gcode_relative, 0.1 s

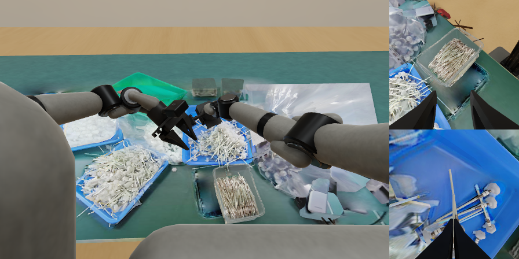R 660 21 49, 38 16 -91, 79 46 41, 1. L 413 76 212, -40 -71 -58, -81 57 -14, 36. Base. Camera 64 61 621, 70 0 -72, 0 -100 0

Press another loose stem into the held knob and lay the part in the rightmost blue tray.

T1 G91 G1 X0.9 Y-1.4 Z-0.3 A-0.2 B0.0 C-0.3 S14.2
T2 G91 G1 X0.0 Y0.0 Z0.0 A0.0 B0.0 C0.0 S36.5
